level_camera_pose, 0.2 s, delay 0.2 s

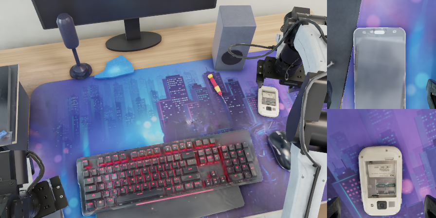R 319 683 552, 2 99 13, 98 1 -20, 84. L -287 683 218, -17 91 38, 91 0 41, 98. Camera 751, 0 82 57, 100 0 0
R580671388502599513598501480084 L428671305483591538591500541098

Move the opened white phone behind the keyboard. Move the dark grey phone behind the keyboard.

R579683386502599512598500481084 L429682304484592537592500540098
